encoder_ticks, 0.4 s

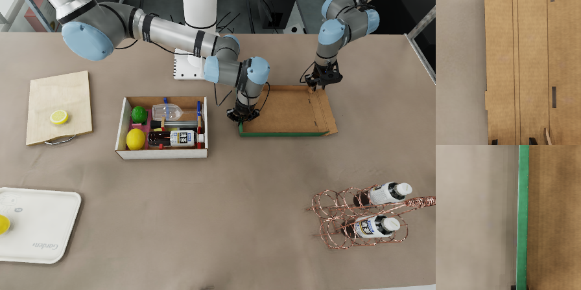R joints 20 -21 56 -85 103 256, 383 156 21, 0 -1 -100, 1 100 -1, 10. L joints -17 -69 -122 -105 -97 -73, 217 537 40, 1 31 -95, -3 -95 -31, 36. Camera 855 -9 799, -43 7 -90, 6 100 5
2274,1813,2685,1081,3225,4956,10,1853,1260,661,850,940,1219,36

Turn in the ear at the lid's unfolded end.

2274,1813,2685,1081,3225,4956,0,1675,1150,700,953,864,1383,36
